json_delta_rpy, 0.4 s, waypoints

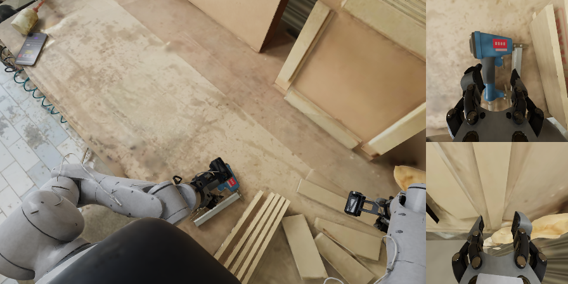R 598 -351 58, 11 -13 -98, 95 29 7, 63. L 315 95 63, 53 -14 -84, -24 -97 1, 57. Camera 205 4 915, 25 22 -94, 66 -75 0

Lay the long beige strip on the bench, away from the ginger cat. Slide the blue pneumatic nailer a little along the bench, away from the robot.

{"right": {"position": {"x": -4.4, "y": 0.8, "z": -42.5}, "rotation": {"roll": 1.8, "pitch": 0.4, "yaw": -0.4}}, "left": {"position": {"x": -9.8, "y": 8.1, "z": -41.3}, "rotation": {"roll": 0.3, "pitch": 0.0, "yaw": 2.5}, "grip": 0.46}}
